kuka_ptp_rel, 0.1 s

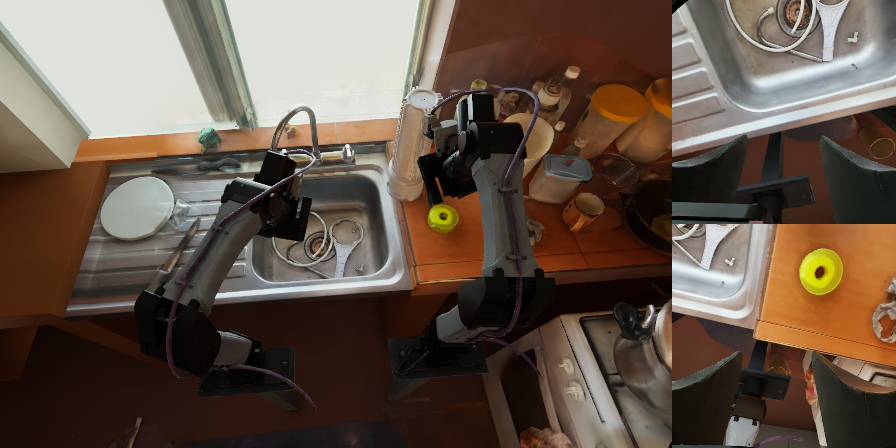R joints -6 84 99 -82 -7 -18, 279 -249 436, 40 8 -91, 24 -97 2, 67. L joints -24 80 75 -62 -3 -8, 263 116 348, 38 -12 -92, -27 -96 1, 71. Camera -162 12 1085, 52 -2 -86, -8 -100 -2

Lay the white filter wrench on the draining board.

R: PTP_REL {A1 0.24, A2 0.22, A3 -0.49, A4 0.18, A5 -0.36, A6 -0.84}
R: GRIP(63.4)
L: PTP_REL {A1 -1.21, A2 2.14, A3 -0.45, A4 1.50, A5 -0.08, A6 -1.09}
L: GRIP(67.3)
